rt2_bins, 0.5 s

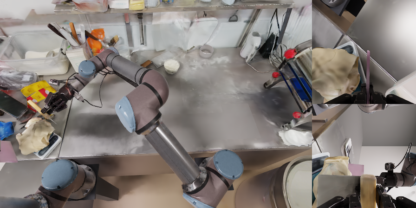R 300 480 183, -76 65 -10, -7 6 100, 28. L 134 681 144, 26 -32 -91, -57 72 -41, 6. Camera -143 -31 923, 53 -3 -85, -6 -100 0

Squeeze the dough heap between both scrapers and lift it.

0 134 117 137 126 126 128 254 136 133 148 126 129 122 254
